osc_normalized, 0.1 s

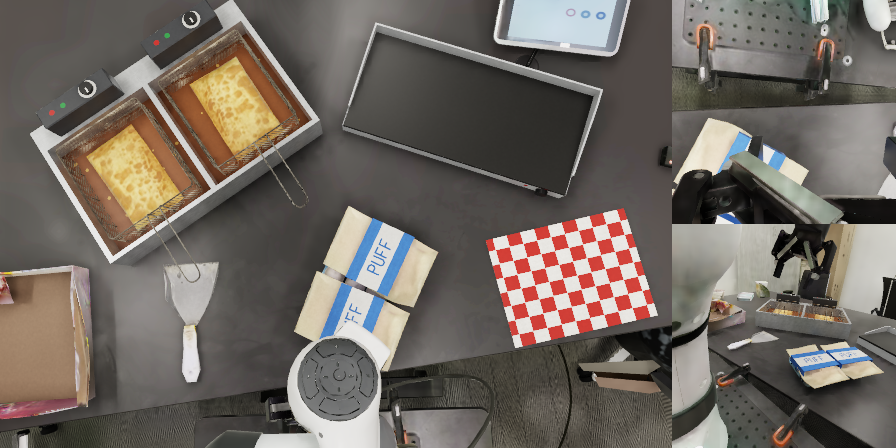R 281 56 315, -28 11 -95, -12 98 15, 88. Camera 451 -1 1072, 13 5 -99, 1 -100 -5

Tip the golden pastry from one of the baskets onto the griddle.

[0.023, 0.036, -0.012, 0.001, -0.016, 0.009, -0.09]
